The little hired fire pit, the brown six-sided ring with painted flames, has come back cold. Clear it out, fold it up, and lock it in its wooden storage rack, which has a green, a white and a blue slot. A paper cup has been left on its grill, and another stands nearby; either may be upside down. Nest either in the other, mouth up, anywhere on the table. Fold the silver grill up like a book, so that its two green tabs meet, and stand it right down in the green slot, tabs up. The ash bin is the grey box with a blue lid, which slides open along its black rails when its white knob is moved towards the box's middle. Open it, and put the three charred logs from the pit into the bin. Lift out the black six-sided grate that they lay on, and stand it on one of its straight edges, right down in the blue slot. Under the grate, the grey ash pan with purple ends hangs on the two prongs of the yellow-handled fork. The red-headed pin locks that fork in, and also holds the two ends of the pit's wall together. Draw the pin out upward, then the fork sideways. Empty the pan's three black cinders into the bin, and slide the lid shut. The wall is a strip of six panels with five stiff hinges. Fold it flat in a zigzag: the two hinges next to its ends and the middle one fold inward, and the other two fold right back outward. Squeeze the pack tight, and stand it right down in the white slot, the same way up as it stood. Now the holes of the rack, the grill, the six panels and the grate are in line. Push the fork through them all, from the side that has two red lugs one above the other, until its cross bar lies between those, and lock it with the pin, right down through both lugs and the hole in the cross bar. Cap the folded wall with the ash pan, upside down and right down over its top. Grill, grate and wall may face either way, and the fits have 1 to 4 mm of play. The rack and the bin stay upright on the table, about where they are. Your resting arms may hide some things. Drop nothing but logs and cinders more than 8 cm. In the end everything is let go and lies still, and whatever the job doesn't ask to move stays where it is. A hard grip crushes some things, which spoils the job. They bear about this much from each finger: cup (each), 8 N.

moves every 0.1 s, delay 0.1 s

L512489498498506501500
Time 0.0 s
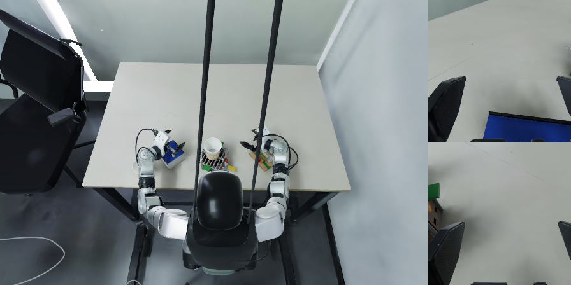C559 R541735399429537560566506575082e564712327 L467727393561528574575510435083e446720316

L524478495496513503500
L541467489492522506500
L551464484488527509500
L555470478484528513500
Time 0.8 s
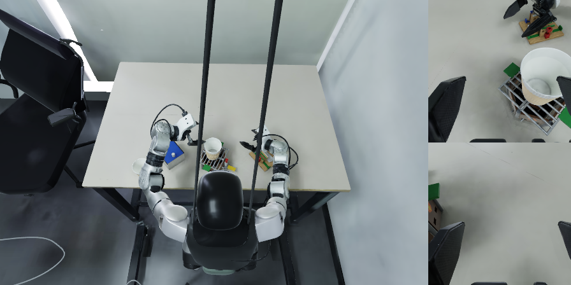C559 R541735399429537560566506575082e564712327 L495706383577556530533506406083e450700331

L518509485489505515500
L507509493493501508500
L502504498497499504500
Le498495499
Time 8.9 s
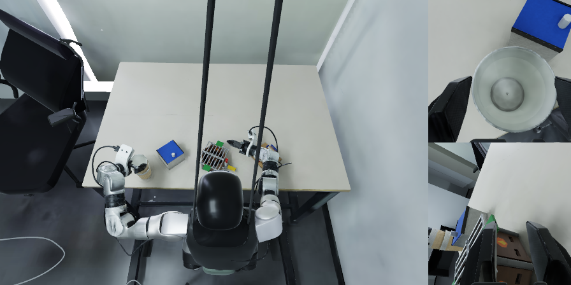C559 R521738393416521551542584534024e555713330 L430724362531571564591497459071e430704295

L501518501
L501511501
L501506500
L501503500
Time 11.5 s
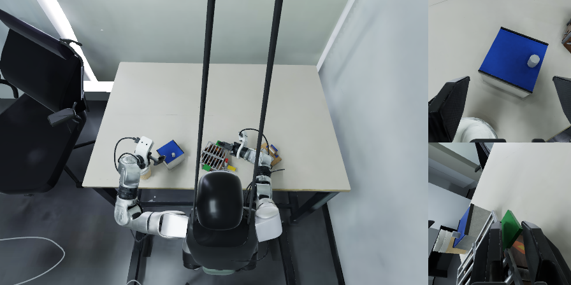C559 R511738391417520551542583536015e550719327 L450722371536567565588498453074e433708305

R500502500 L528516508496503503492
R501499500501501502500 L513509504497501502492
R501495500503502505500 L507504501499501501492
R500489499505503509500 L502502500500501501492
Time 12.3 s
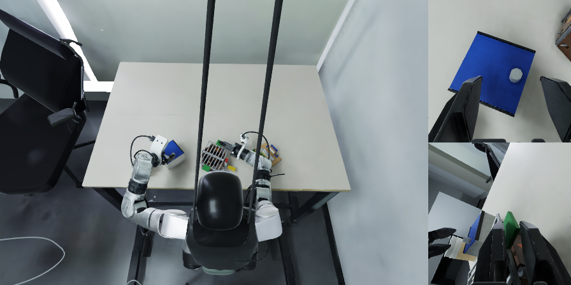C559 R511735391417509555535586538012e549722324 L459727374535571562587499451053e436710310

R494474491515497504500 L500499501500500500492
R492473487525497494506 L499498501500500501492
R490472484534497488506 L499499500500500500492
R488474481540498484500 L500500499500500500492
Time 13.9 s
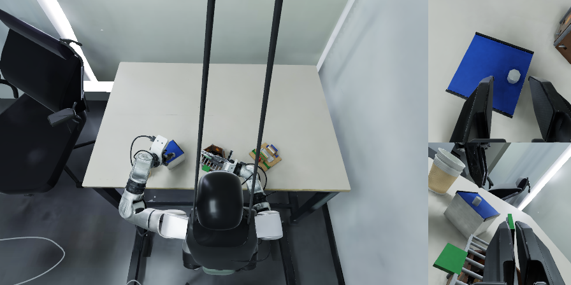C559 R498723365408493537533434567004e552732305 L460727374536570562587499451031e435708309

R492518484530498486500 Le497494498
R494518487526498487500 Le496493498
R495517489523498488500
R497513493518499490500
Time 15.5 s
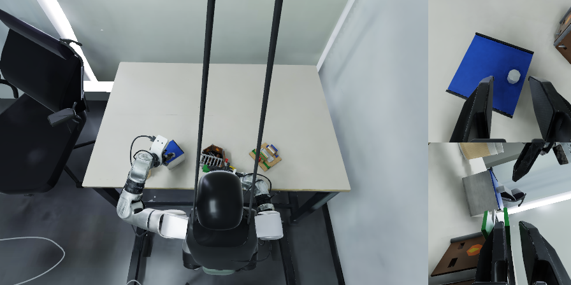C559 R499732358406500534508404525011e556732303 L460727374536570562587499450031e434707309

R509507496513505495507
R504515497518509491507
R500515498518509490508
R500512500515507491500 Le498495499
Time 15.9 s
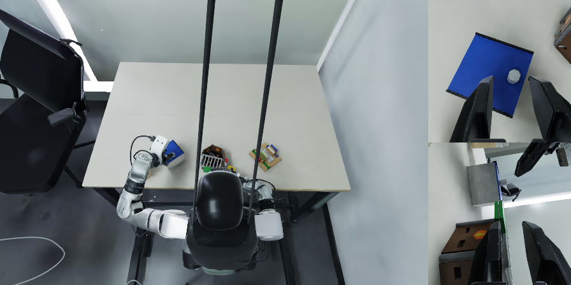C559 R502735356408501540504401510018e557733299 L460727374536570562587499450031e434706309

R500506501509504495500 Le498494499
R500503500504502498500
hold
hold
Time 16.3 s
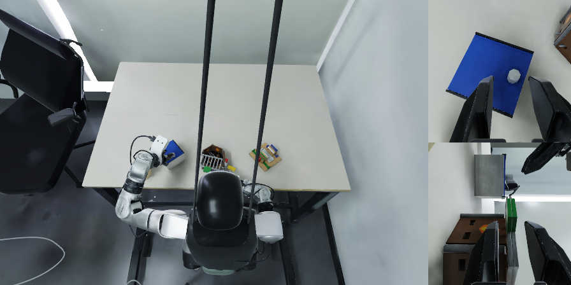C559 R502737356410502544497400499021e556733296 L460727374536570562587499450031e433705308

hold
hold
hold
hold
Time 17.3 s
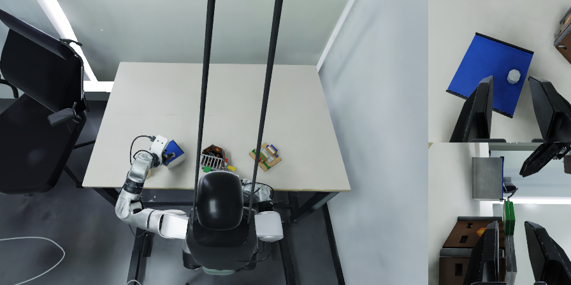C559 R500736357408501540498400498021e556733299 L460727374536570562587499450031e433705308

R485502502497489501500
R492503502498495500500
R496501501
R500501501500500500478
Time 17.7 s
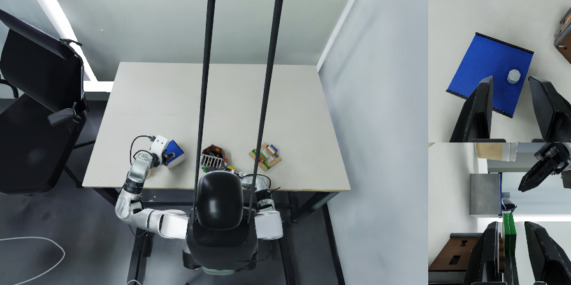C559 R496737358404500528500400499021e556730308 L460727374536570562587499450031e433705308

R500499502500500500478
R501499502500500500491
R501500501500500500492
R500499501500500500492
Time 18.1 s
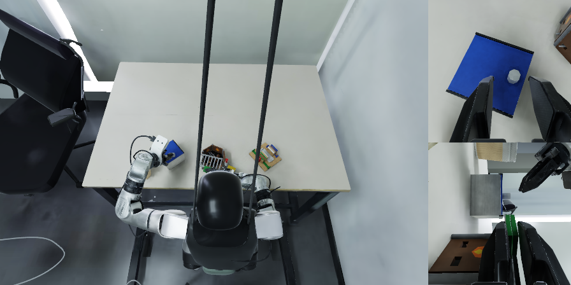C559 R496737358404500527500400500008e556730308 L460727374536570562587499450031e433705308

R500499501500500500492
R501486501
R501473501
R501464501
R501465500
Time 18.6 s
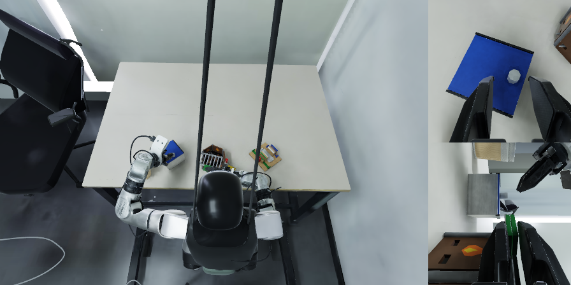C559 R496733358404502527498400500008e556730308 L460727374536570562587499450031e433705308

R500478500
R501487501
R501495501
R501496501
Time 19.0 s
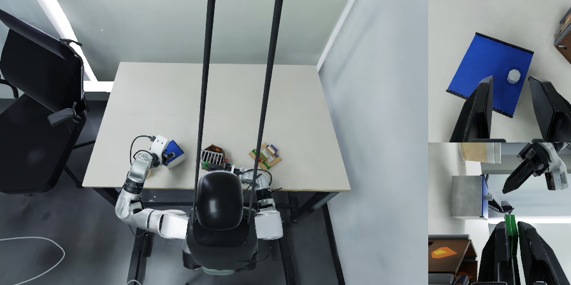C559 R496726358404501526499400500008e556730308 L460727374536570562587499450031e433705308

R501496501
R501496501
R501496501
R500498500
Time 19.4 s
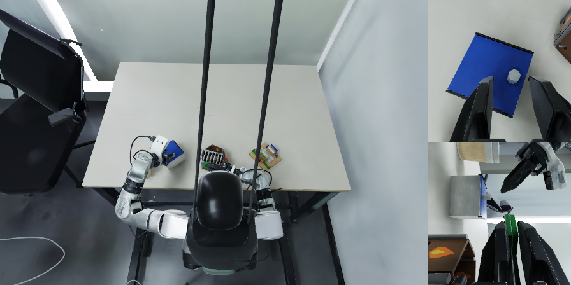C559 R496726358404500526500400500008e556730308 L460727374536570562587499450031e433705308

hold
hold
hold
hold
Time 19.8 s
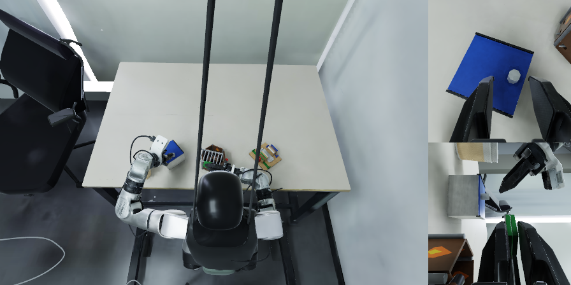C559 R496725358404500527500400500008e556730307 L460727374536570562587499450031e433705308

R513499501495506505492
R525497501489511510492
R540493501483517515492
R546489502481519518492
R550489500479519520492
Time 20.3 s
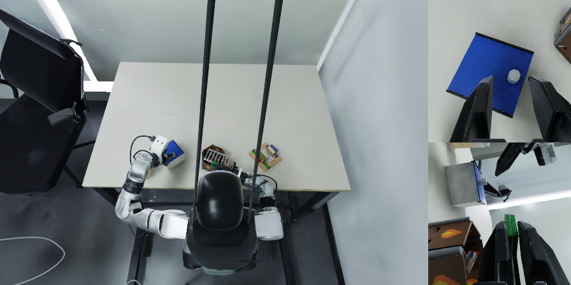C559 R505725358409494541513402514008e558732299 L460727374536570562587499450031e433705308

R552490500478518520492
R553492497477517521492
R553493496476516521492
R551494493475513521492
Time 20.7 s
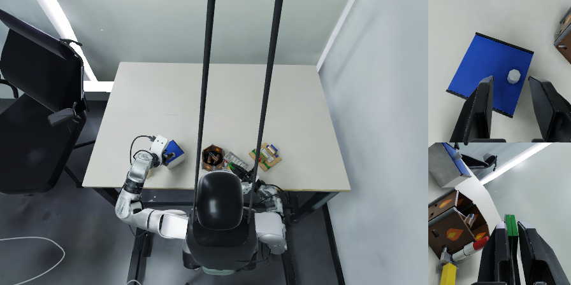C559 R524723357424488564541415534008e561732285 L460727374536570562587499450031e433705308

R551494492474512522492
R548495491474510523492
R546496490473508523492
R543497489473505523492
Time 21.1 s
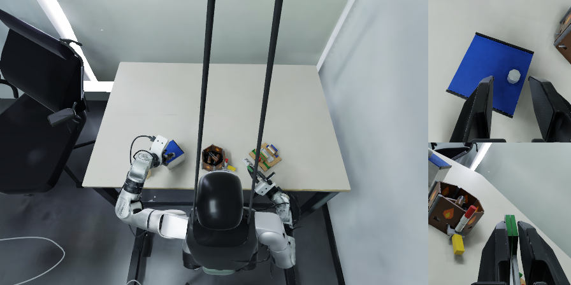C559 R541722354437491577567443548008e565727274 L460727374536570562587499450031e433705308

R541497488473504524492
R536498488475503523492
R531498489477502522492
R524499491483501516492
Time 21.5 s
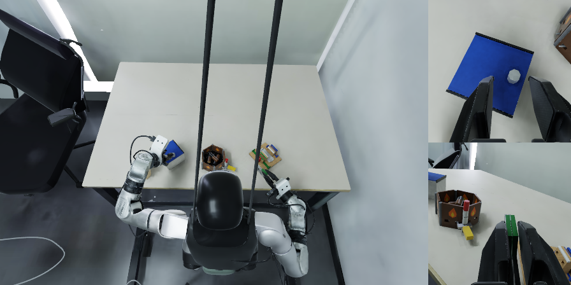C559 R553721350441498581579477557008e571721268 L460727374536570562587499450031e433705308

R518499493487501512492
R512500495493501505492
R508502497496501501492
R506503498
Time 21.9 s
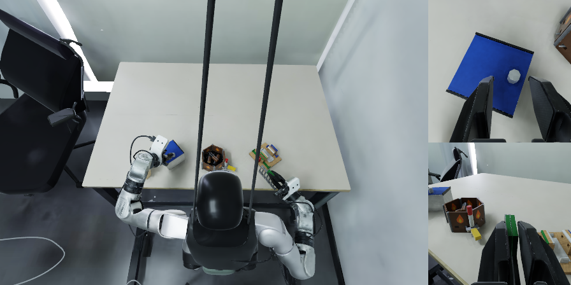C559 R559720348441499581581501559008e574717266 L460727374536570562587499450031e433705308

R505504498
R505504498
R505504498
R503503499
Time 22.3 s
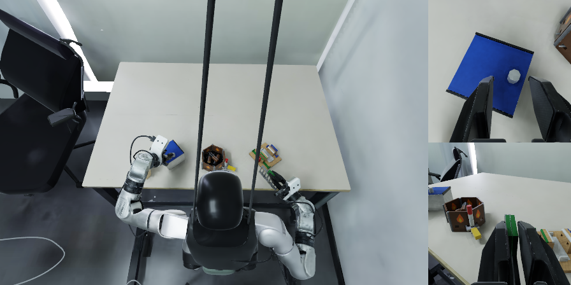C559 R559720348441500581581501559008e574716266 L460727374536570562587499450031e433705308

R502502500
hold
hold
hold
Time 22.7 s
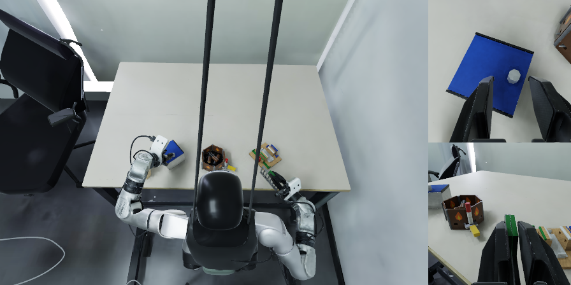C559 R560721347442501581581501558008e574716266 L460727374536570562587499450031e433705308

hold
hold
R499500515
R498501530
R496503544
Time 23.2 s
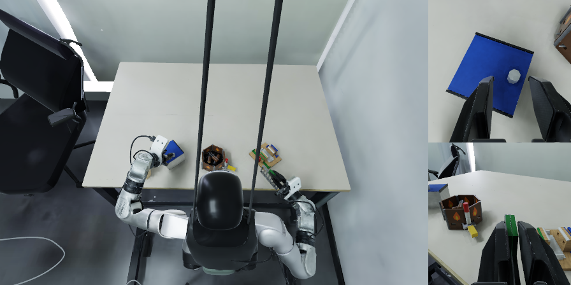C559 R560720350442501581581499558008e575717269 L460727374536570562587499450031e433705308

R495508549
R495508551497499500492
R496510550497499500492
R497510542497499499492
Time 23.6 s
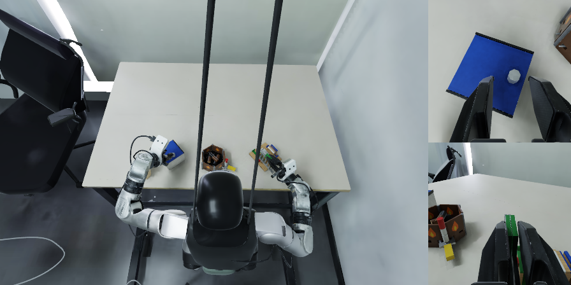C559 R559720368441500581581499559008e577721285 L460727374536570562587499450031e433705308

R497510533497500499492
R496511520
R496510512
R496507505
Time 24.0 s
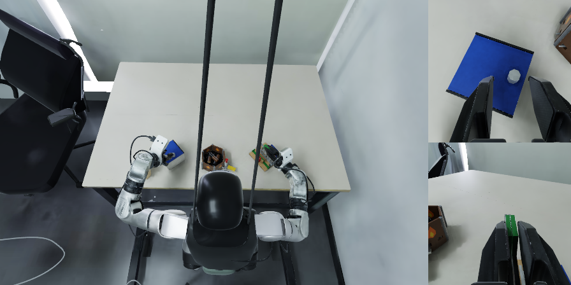C559 R559723379442503581581500558008e577722296 L460727374536570562587499450031e433705308

R496500503
R495496502
R495496502
R495496502
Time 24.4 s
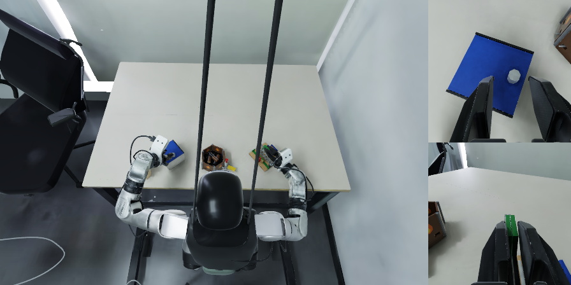C559 R559725379442504581582500558008e576722297 L460727374536570562587499450031e433705308

R495496502
R496496501
R498498501
R498498501
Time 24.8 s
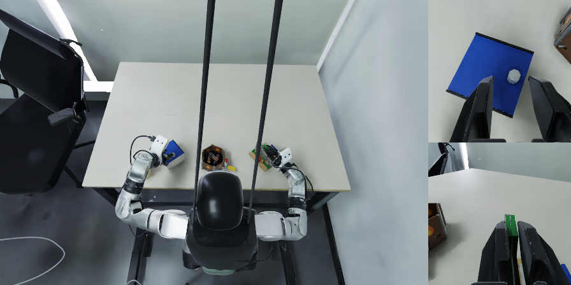C559 R558725379441503581581500559008e576722297 L460727374536570562587499450031e433705308

hold
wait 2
R501503500
R501505500500500501492
R501511500
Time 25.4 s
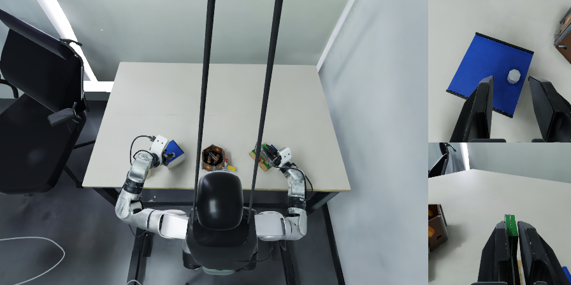C559 R558725380441503581581500559008e576722297 L460727374536570562587499450031e433705308

R501515500
R501518500
R501519500
R501517500
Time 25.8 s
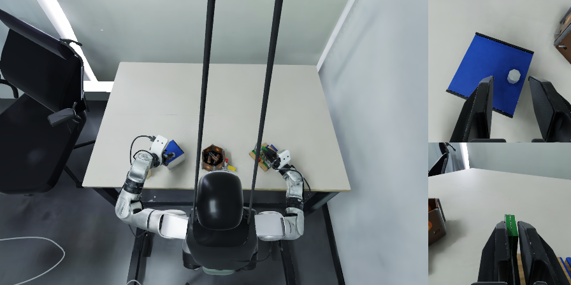C559 R558730380441502581581501559008e574724298 L460727374536570562587499450031e433705308

R501514500
R500509500
R500504500
hold
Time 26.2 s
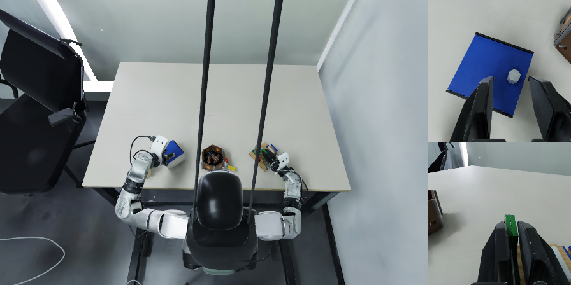C559 R558734380441502581581501559008e572725299 L460727374536570562587499450031e433705308

hold
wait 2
R499501500500499500514 L503510504
R500501500499499500510 L507520508500499501500
R500501500499500500507 L507524509
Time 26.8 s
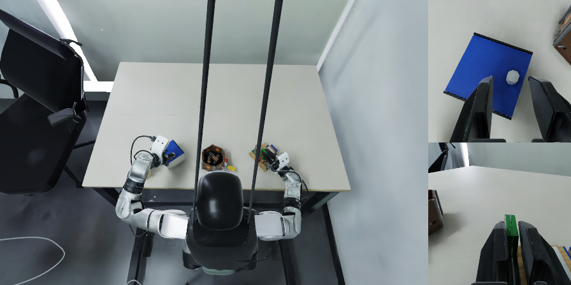C559 R558734380441502581581500559010e572725299 L460727374536570562587499450031e433706308

L505522508501498503500
R509496488 L500515510
R518493476 L497509511
R520489474 L488504517
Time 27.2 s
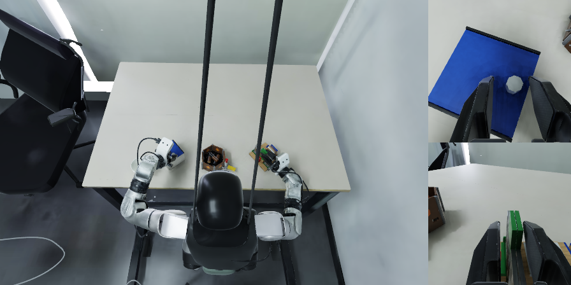C559 R560734377441504580580501559018e573725297 L462735378534570562588501452031e436710310

R516485480 L484501523
R510490489 L478501527
R506493496 L475502528
R504496499 L477503523
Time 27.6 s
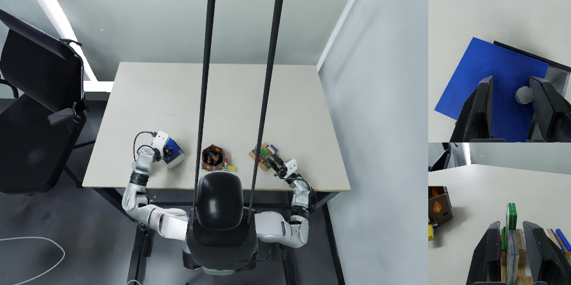C559 R564731371440503580580501560018e576723291 L457735386534570563588501452031e437707315

R503498499 L480505519
R503498499 L486504514
R503499499 L488503511
R502499500 L493503506
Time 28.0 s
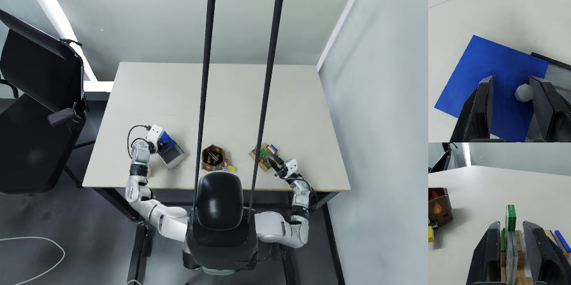C559 R564731371441502580580501559018e576723291 L451735393534570563588501452031e439704320

L498502503
L500492497
L500481493
L500477492
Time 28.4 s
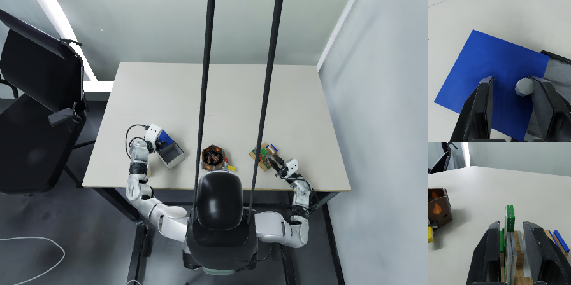C559 R565731371441502581581501559018e576723291 L449735393532571563588501453031e440703321

L503479493
L504487497
L505492499
L504496501
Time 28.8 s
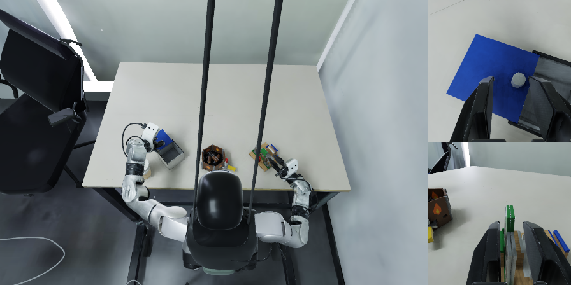C559 R565731371441502581581501559018e576723291 L448730391532571563588502453031e438701319

L504495501
L503495501
L503496501
L503497501
L502497501
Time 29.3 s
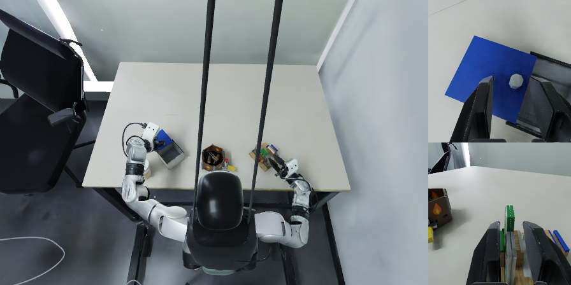C559 R565731371441502581581501559018e576723291 L448729391533571563588502452031e438701319

L501498501
hold
hold
hold
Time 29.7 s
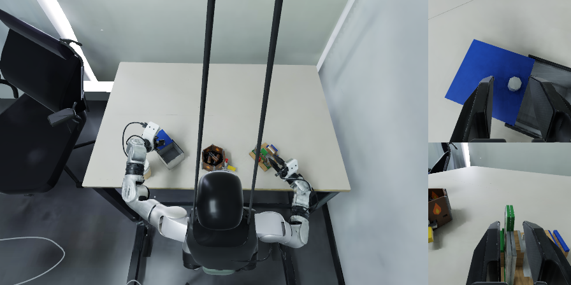C559 R565731371441502581581501559018e576723291 L449728391533570563588502452031e438701320

hold
L515501499501509501500
L531501498503519503500
L547502495505530506500
L554502493505535508500
L556502491505537510495
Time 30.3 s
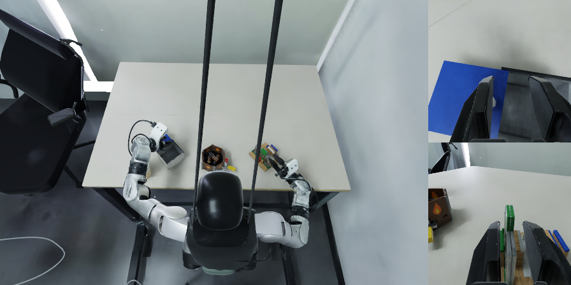C559 R565731371441502581581501559018e576723291 L460728390546569556574505433031e439701321

L553503489505536511495
L550506486504536513495
L547506485503536514500
L544506484503536515500
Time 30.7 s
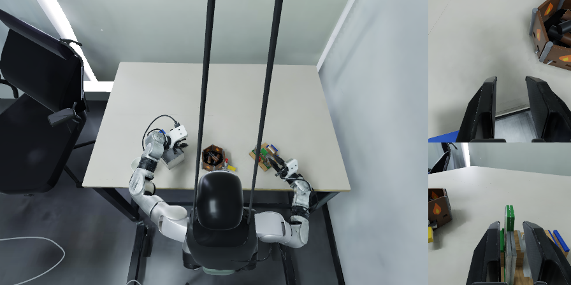C559 R565731371441502581581501559018e576723291 L479728386559572537537517408025e443701326

L540508483502534516500
L535509483502533518500
L532508483503533519500
L527508484502530519500
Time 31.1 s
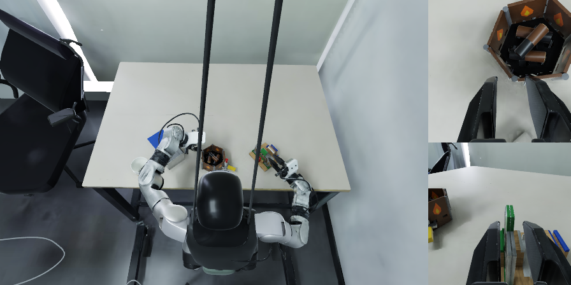C559 R565731371441502581581501559018e576723291 L495729379556582514491523403025e450699332

L525508485502528519500
L517507489501521515500
L511506492501516512500
L504504496501508507500e507491504
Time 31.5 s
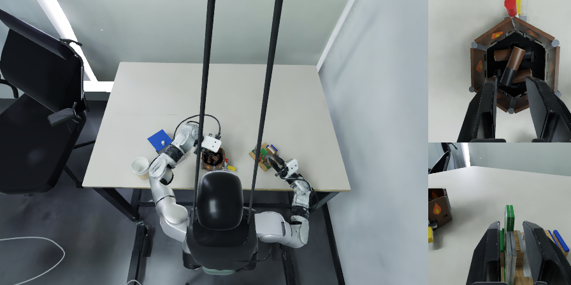C559 R565731371441502581581501559018e576723291 L503731374542591501457520412025e458696337

L502502499501503503500e502493502
L501502499
L503501499
L502500500
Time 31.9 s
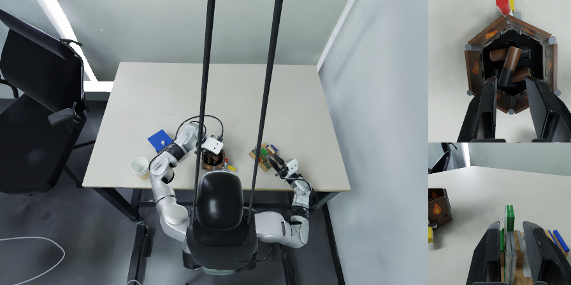C559 R565731371441502581581501559018e576723291 L503732373537593500452519414025e459694337

L502500500
hold
hold
hold
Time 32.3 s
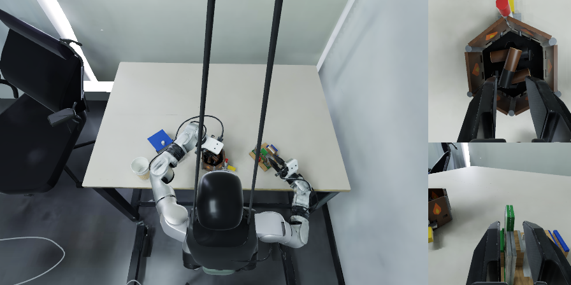C559 R565731371441502581581501559018e576723291 L503732373538593500452519414025e460695337

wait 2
L505508499
L509517499
L510523498500501501500
L506524499
L503520501
